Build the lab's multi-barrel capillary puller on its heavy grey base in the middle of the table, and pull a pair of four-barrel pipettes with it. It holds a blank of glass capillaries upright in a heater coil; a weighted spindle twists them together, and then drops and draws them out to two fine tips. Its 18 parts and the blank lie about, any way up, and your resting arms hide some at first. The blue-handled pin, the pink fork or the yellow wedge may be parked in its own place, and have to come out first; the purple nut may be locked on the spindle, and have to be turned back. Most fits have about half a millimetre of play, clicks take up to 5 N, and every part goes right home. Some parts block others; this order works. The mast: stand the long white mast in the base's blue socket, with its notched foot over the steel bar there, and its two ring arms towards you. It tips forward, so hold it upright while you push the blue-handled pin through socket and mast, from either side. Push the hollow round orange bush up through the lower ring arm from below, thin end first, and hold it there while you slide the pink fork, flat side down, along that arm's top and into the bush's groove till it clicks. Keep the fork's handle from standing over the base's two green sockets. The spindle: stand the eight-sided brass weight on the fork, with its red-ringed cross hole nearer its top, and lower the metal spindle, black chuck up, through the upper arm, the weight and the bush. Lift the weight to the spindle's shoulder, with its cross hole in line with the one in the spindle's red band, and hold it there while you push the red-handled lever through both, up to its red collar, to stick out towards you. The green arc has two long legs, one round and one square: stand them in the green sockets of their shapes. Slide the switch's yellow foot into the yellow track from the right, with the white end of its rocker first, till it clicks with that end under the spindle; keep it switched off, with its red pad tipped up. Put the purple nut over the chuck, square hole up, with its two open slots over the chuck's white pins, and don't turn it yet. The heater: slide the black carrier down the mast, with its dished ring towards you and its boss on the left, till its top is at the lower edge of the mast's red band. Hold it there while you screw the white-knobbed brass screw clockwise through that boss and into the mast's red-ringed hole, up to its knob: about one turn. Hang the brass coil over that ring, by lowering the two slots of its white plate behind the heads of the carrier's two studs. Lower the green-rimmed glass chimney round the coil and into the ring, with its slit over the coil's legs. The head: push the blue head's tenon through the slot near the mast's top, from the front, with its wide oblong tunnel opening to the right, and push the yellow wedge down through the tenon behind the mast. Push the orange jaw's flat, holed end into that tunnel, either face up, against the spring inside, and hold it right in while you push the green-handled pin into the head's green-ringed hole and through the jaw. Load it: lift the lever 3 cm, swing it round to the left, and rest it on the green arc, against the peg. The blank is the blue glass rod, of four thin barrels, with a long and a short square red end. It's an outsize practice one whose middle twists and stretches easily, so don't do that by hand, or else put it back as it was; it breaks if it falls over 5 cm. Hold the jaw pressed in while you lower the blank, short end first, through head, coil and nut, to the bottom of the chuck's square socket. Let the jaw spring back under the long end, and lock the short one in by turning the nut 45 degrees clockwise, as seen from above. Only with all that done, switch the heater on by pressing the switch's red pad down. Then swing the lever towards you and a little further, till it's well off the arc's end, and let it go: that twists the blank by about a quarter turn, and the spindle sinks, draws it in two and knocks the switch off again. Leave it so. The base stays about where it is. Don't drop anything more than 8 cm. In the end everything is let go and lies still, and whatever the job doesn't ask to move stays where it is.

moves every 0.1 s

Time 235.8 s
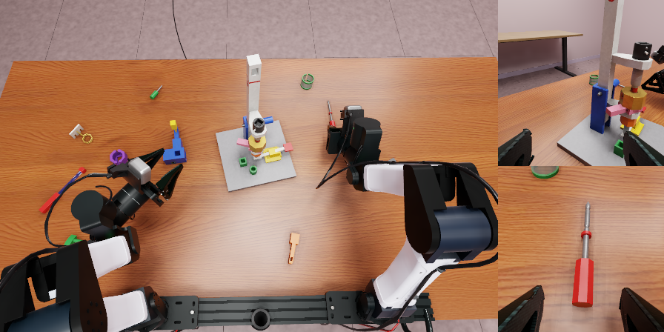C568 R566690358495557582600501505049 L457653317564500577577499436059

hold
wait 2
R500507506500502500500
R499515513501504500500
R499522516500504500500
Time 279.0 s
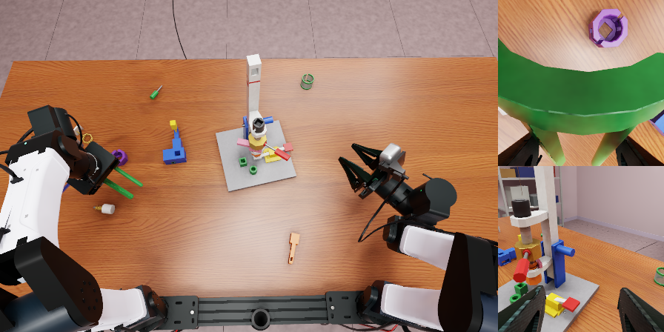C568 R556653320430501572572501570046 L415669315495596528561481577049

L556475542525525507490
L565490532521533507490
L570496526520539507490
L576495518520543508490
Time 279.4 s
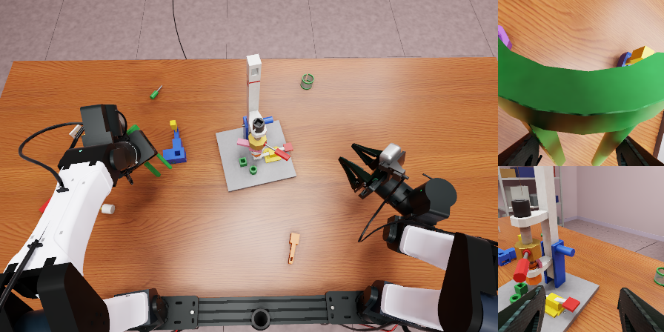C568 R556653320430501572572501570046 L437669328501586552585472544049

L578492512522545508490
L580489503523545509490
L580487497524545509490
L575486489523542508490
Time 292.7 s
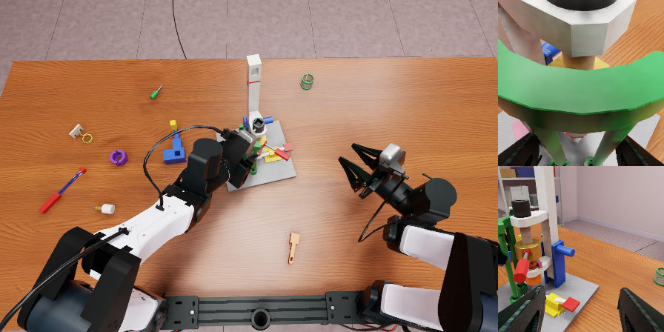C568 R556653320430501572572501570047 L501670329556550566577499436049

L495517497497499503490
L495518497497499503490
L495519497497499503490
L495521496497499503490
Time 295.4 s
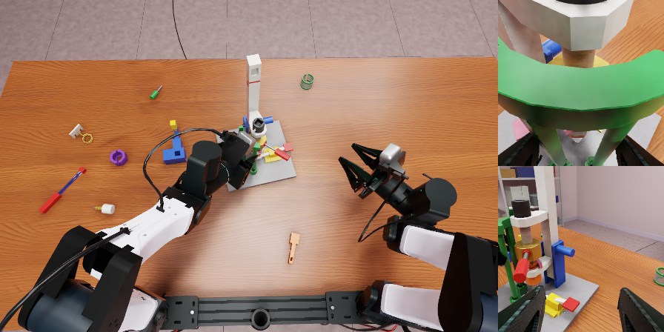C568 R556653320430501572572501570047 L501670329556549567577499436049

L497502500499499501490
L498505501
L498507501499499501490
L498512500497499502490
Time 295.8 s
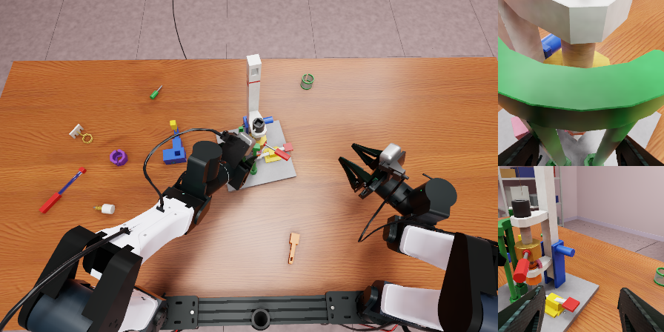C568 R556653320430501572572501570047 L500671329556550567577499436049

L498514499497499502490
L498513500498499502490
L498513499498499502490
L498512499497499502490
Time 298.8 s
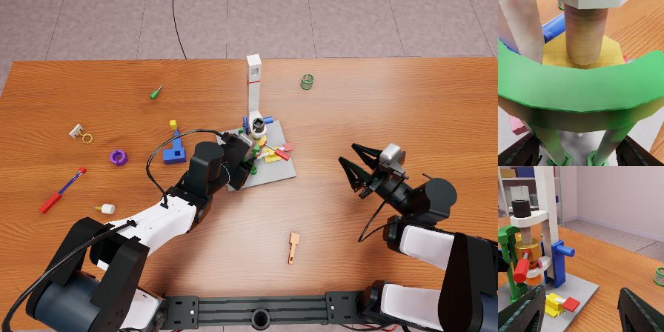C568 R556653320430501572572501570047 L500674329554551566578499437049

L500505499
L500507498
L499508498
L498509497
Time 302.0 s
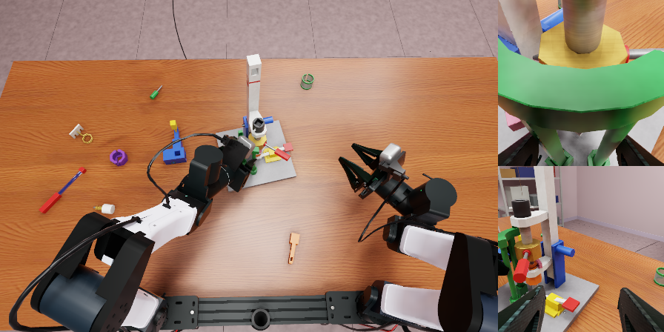C568 R556653320430501572572501570047 L500676329555550567578499437055

L505480508506501497510
L505479508506501497500
L505478508507501497500
L505478508507501497500
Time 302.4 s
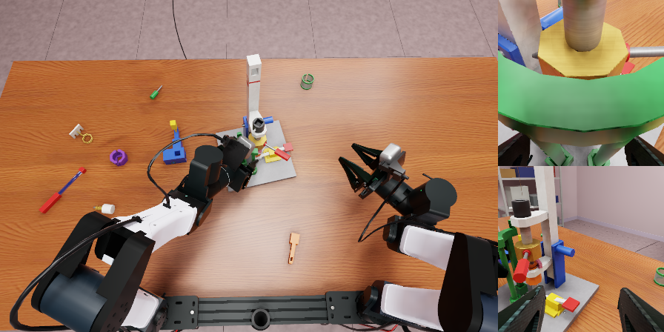C568 R556653320430501572572501570047 L500676329555550567578499437061

L497475499506501497500
L489472489505501497500
L483473484502499498500
L481474486501497498500
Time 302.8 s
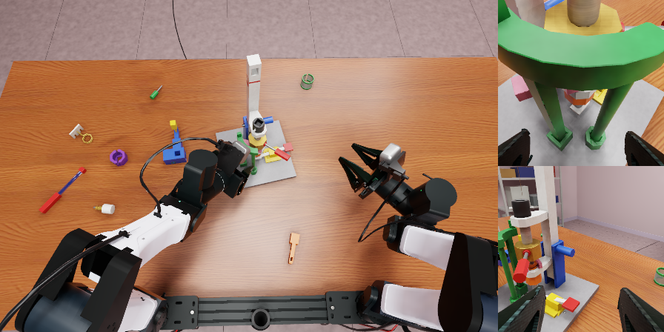C568 R556653320430501572572501570047 L496675324553554565578498438061

L482484491497493500516
L480494494492489502516
L476497496489485503507
L474493500489482503500
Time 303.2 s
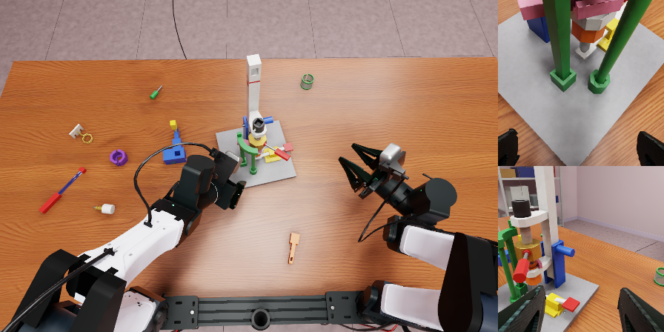C568 R556653320430501572572501570047 L489683315543572555584492446076

L470479518492477498500
L467469536495472495500
L459466548494467491500
L454471550491464489500
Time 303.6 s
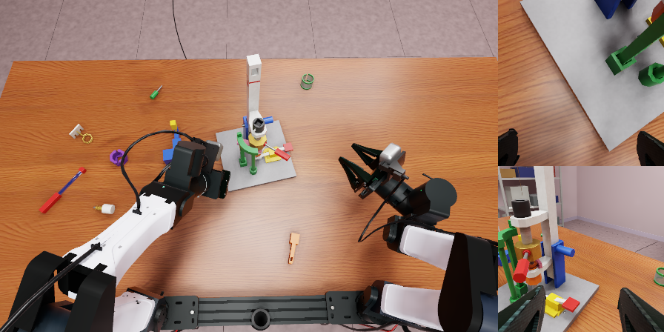C568 R556653320430501572572501570047 L476683320527582550595485473076

L445476548488459487500
L440476546487456486500
L433474542488453486500
L430474538488451486500
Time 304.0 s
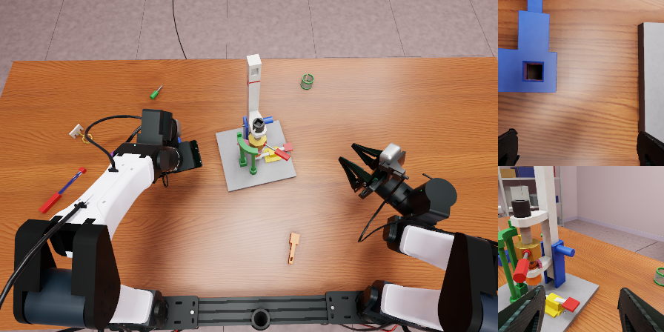C568 R556653320430501572572501570047 L455682328514592537594477524076

L426478531490450489500
L423482528491450493500
L419491523492452503500
L414498521493453512500
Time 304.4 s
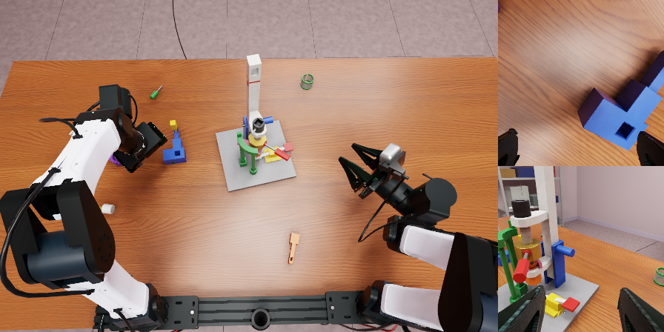C568 R556653320430501572572501570047 L431683332503598521569483570076

L419503515494459517500
L423504510495464519500
L441504509499474516500
L457506510502482513500
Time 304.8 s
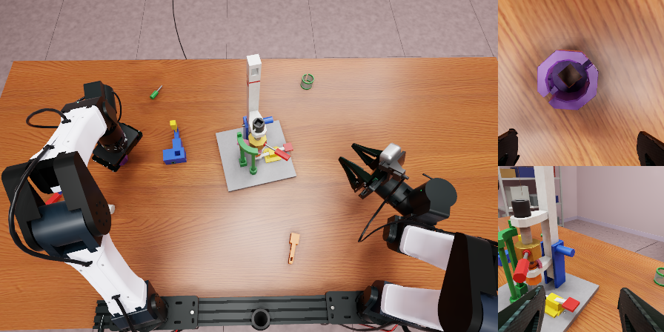C568 R556653320430501572572501570047 L413690332484599506544502590076

L474499510504490509500
L482491513506494506500
L486484513507496505500
L487483514508496504500
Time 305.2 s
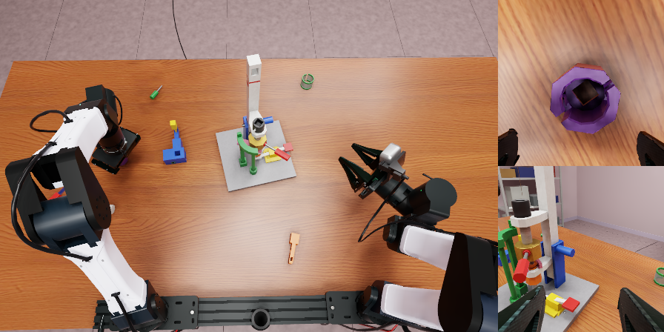C568 R556653320430501572572501570047 L411693331481598503541505591076

L487484514508497504500
L487484514508497504500
L488484513507497504500
L488484513507497504500
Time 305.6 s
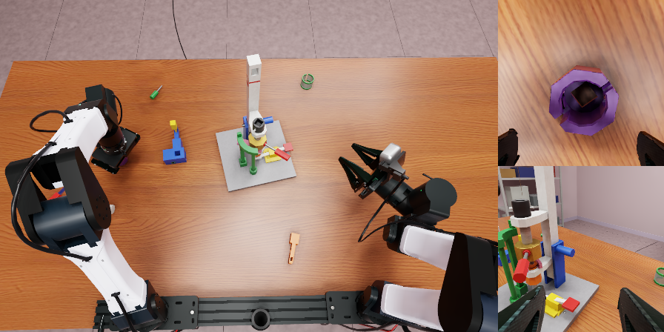C568 R556653320430501572572501570047 L410693332480598503540505592076

L488484513507497504500
L488484513507497504500
L488484513507497504500
L488484513507497504500
L489484513507498503500
L489484513507498503500
L490485511506498503500
L491486511506498503500
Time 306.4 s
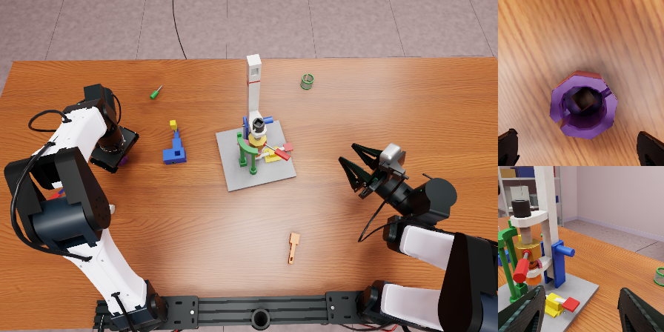C568 R556653320430501572572501570047 L409692332479598504539504592076

L492486511506498503500
L492486511506498503500
L492486511506498503500
L492486511506499503500
L492486511506499502500
L493486511506499502500
L492486510506499502500
L493486510506499502500
L493486510506499502500
L493486510506499502500
L493486510506499502500
L489479515508498504500
L487473519510498504500
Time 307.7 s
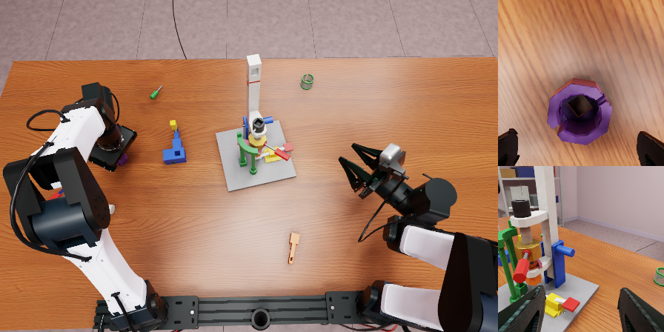C568 R556653320430501572572501570047 L408691334478597507538502592076

L493482511506499503500
L500495499501500501500
L502498497
L502497497
L502497497
L502497497
L502497497
L502497497
L502497497
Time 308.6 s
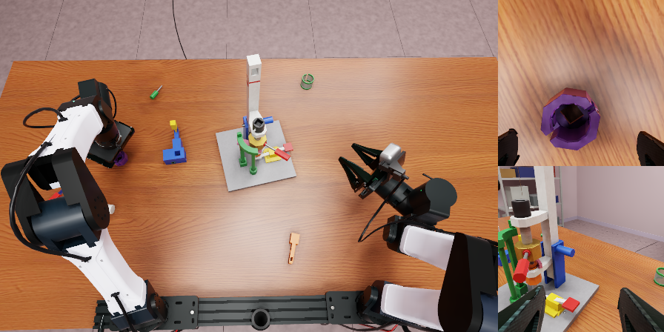C568 R556653320430501572572501570047 L407690336477597508538501593076

L502497497
L501497499
L501497500
L501498500
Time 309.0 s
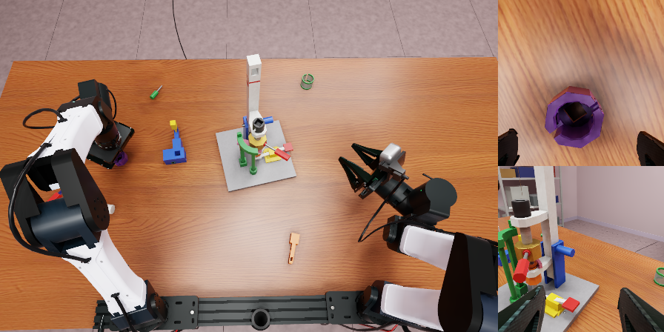C568 R556653320430501572572501570047 L407690335477597508538501593076

L501498500
hold
L501498500
hold
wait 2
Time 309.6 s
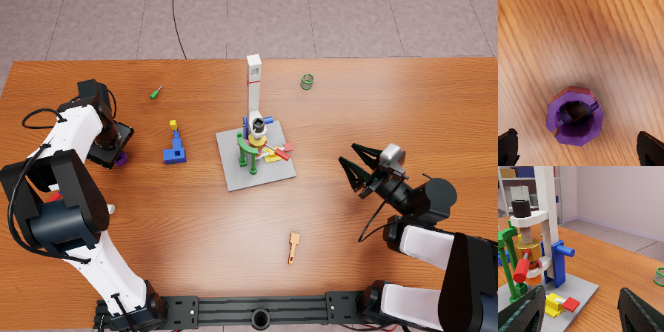C568 R556653320430501572572501570047 L407689335477597509538501593076

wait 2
L503500506504503498500
L506500511509506496500
L514498519517513494500
L521495524521519492500
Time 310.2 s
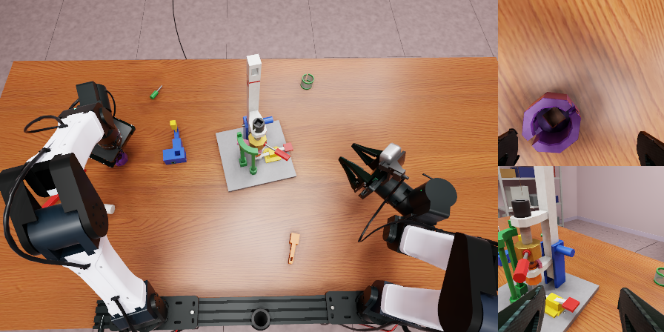C568 R556653320430501572572501570047 L408689340478595524542487590076

L529488525526526492500
L534483526529531492500
L538476520531535495500
L540471515532538498500
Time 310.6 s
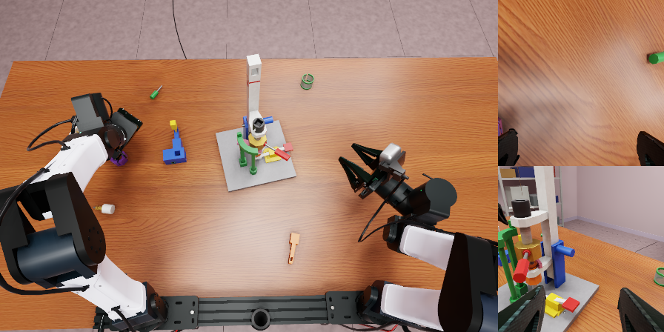C568 R556653320430501572572501570047 L416682350492579561563456564076

L541466505532539503500
L542463498532539506500
L544461489533538510500
L546460482533538513500
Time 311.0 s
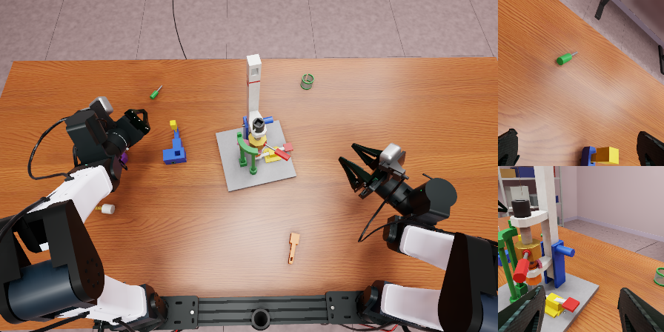C568 R556653320430501572572501570047 L427668351512548587582446518076

L548464470532537516500
L549467463532536518500
L551478450531536519500
L553488440530536520500
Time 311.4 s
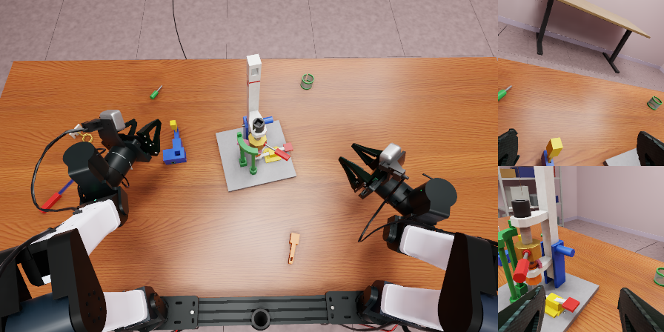C568 R556653320430501572572501570047 L441654339535515592589465472076

L550498437525534520500
L547502439522531519500
L537501451518525516500
L529502460514520512500
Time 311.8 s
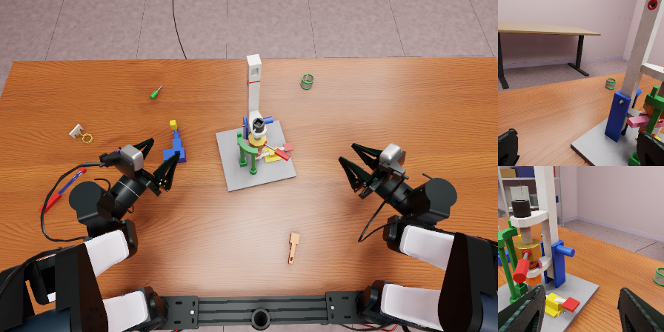C568 R556653320430501572572501570047 L453652322557502582582491444076

L518503475508513508500
L510504486504509505500
L504503494502505503500
L502503497501504502500
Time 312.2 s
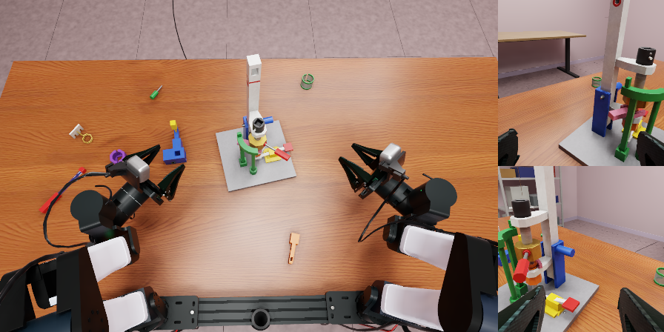C568 R556653320430501572572501570047 L457652318562500578578497438076

L501503497501503502500
L501503498501503502500
L501503498501503502500
L500503498
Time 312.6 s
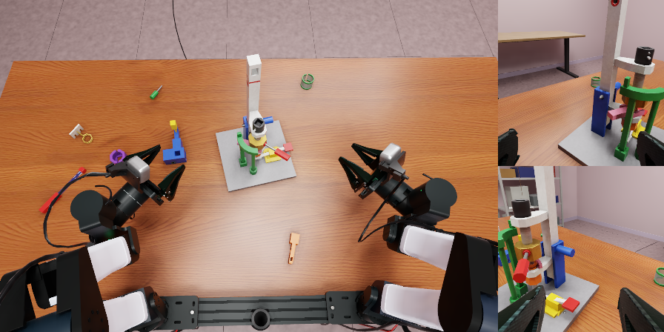C568 R556653320430501572572501570047 L457652318563500578578498437076

L500503498
L500503498
L500503499
L500503499
L500503499
L500503499
L500503499
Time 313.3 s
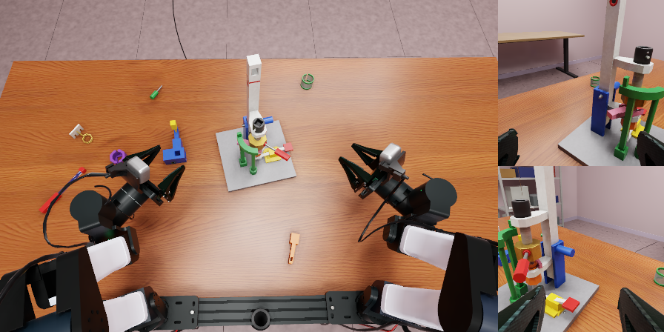C568 R556653320430501572572501570047 L457652317563500577577499437076

L500503499
L501503500
L500502500
hold
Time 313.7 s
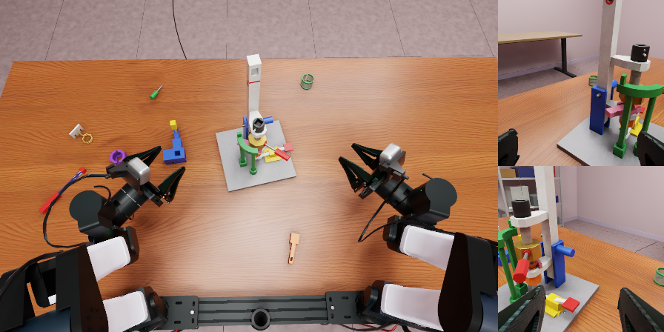C568 R556653320430501572572501570047 L457652317564500576576500436076

hold
L499502501
L499502501
hold
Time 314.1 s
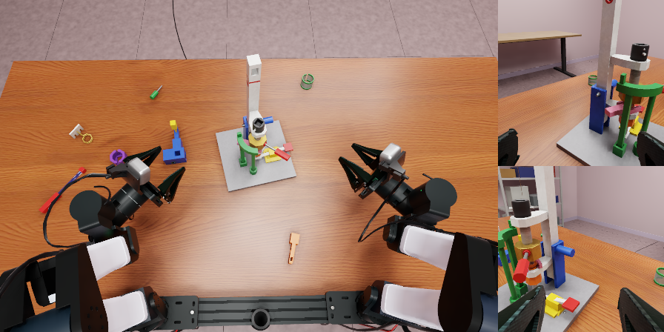C568 R556653320430500572572501570047 L457653317565500576576499435076

hold
hold
hold
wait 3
L494500511496497498500
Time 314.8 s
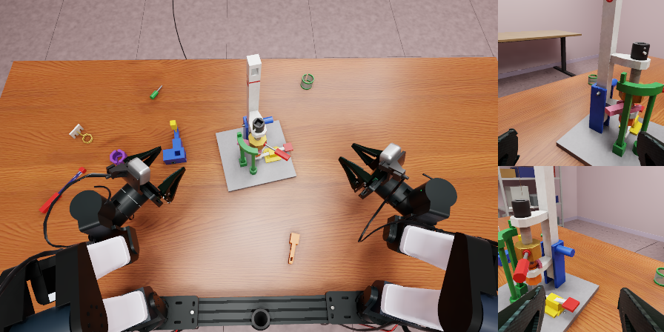C568 R556653320430500572572501570047 L457653317565501576576498435076

L489501520493494496500
L477502537488488493500
L469504550484483490500
L458508563477477488500
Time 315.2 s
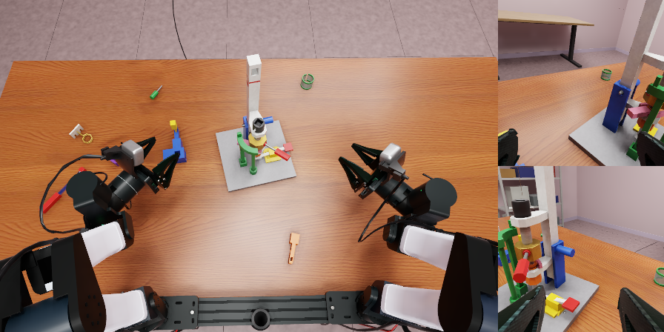C568 R556653320430500572572501570047 L450657328557510581581483445076

L450511570473472486500
L445512570471468487500
L442514567470465488500
L441516556469462491500
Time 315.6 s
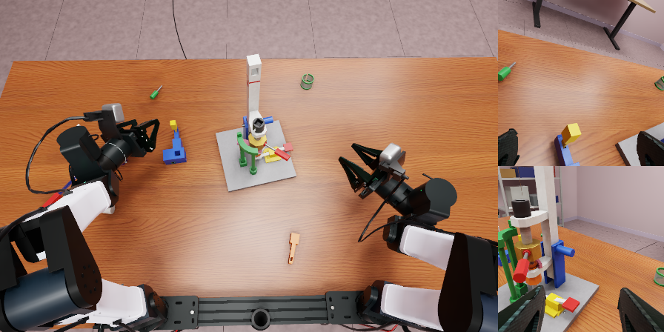C568 R556653320430500572572501570047 L433664348534536587588456483076

L442517548469461493500
L450521529468462495500
L456525515467463496500
L464530494465464498500
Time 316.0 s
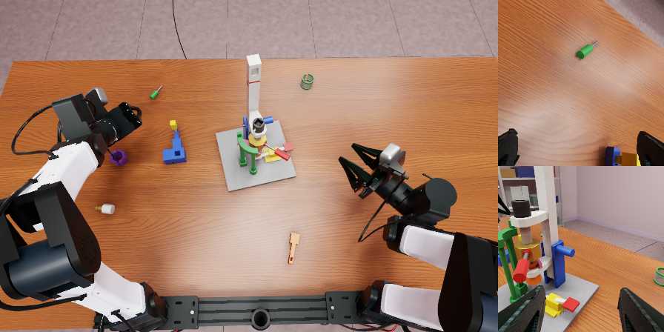C568 R556653320430500572572501570047 L418674354509570571582454535076

L469531481465465500500
L473526470466466503500
L475520465467468507500
L478512467471472510500
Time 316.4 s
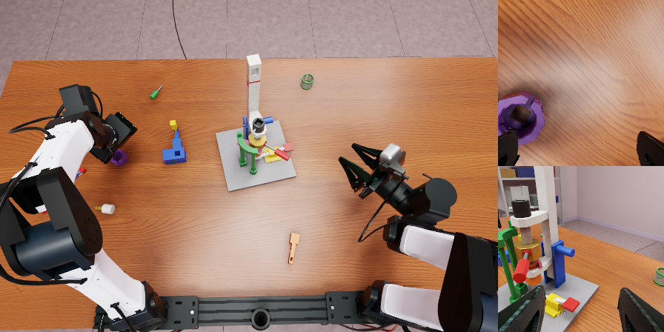C568 R556653320430500572572501570047 L412684341494594534565478573076

L480507470475476512500
L484510482484483510500
L487514493492489509500
L493510498496494507500
